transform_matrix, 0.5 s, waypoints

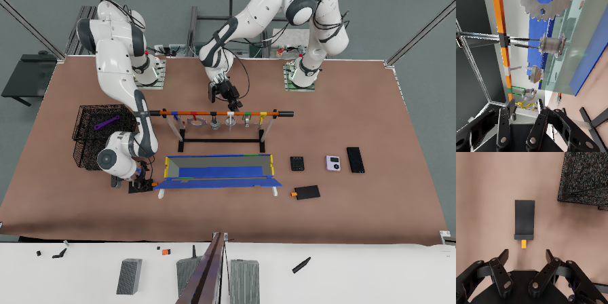R 706 -392 83, 4 0 -100, -99 -15 -4, 88. L 390 82 259, 89 45 12, 17 -6 -98, 58. Camera 868 27 1050, -31 0 -95, -1 100 0
right matrix: 0.146 -0.989 0.035 0.706 -0.989 -0.146 0.003 -0.392 0.002 -0.035 -0.999 0.083; gripper: 0.088
left matrix: 0.433 0.168 0.886 0.390 -0.892 -0.059 0.447 0.082 0.127 -0.984 0.124 0.259; gripper: 0.058

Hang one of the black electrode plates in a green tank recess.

right matrix: 0.137 -0.991 -0.001 0.722 -0.991 -0.137 0.000 -0.393 0.000 0.001 -1.000 0.063
left matrix: 0.434 0.168 0.885 0.390 -0.892 -0.060 0.448 0.082 0.128 -0.984 0.124 0.259
